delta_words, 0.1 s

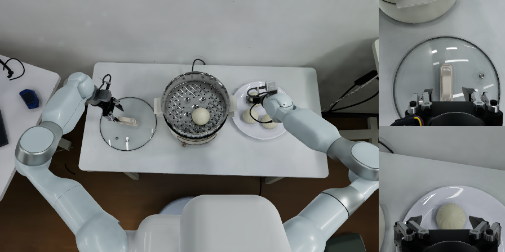R 308 1218 556, -7 85 52, 99 -1 14, 89. L -327 1236 466, 30 95 -6, -19 0 -98, 55. Camera 1345, -1 95 32, 100 1 0

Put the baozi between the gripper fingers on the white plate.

R left 14 up 61 near 3 tipnear 1 ccw 3 open 1 L right 0 open 1
